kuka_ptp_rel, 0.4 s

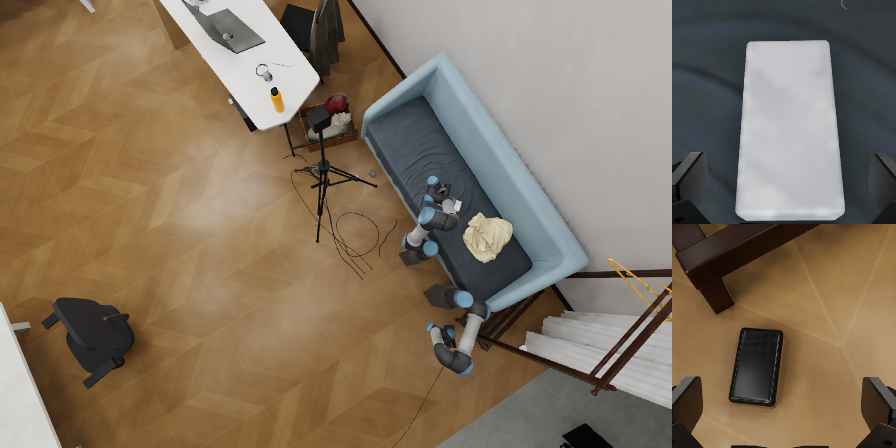R joints -330 -13 123 -174 -67 -135, -115 -545 170, 56 -14 -82, -34 -94 -7, 85. L joints -142 -74 126 -141 -129 91, 374 479 599, 39 -50 -78, -79 -61 0, 85. Camera -713 368 3077, 9 15 -98, 86 -52 0

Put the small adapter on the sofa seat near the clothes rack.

R: PTP_REL {A1 -2.52, A2 9.18, A3 -3.16, A4 -5.46, A5 1.16, A6 -0.02}
R: GRIP(85.0)
L: GRIP(85.0)
